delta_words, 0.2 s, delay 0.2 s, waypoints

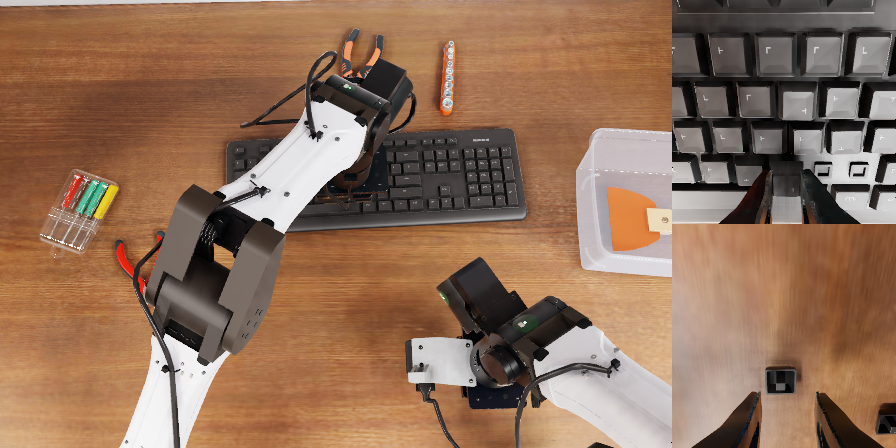R 185 862 135, -2 100 4, -3 -4 100, 27. L 20 864 382, -2 100 6, 100 2 5, 15. Camera 897, 1 93 36, 100 -1 0

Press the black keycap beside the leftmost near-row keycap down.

R right 0 tipaway 0 close 1 L right 2 up 25 away 5 tipaway 3 tipright 1 open 7
